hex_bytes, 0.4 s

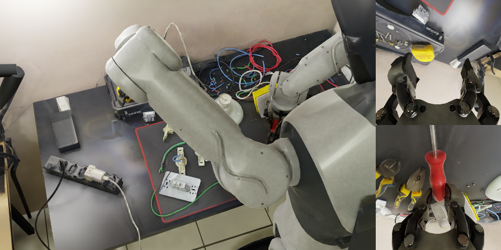R 292 1086 754, 5 99 16, -96 0 28, 22. L -177 950 771, -20 97 16, -61 0 -80, 84. Camera 1119, 0 82 57, 100 0 0

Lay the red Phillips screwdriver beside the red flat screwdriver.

7DF7FF75B800800800FFF8008008008008008004C3
